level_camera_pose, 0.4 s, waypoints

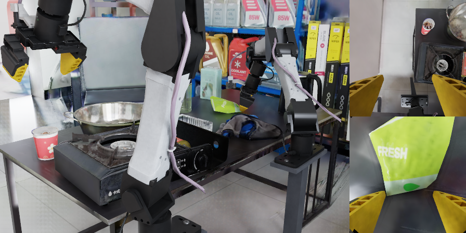R 284 413 1544, -34 94 6, 17 -1 99, 94. L -268 134 759, -35 88 32, 68 0 74, 94. Camera 436, 0 29 96, 100 0 0
R571603636466594506517499599094 L433533440465588532568500574094

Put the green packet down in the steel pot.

R567605636466594505517501598094 L433533440464588532568500574094
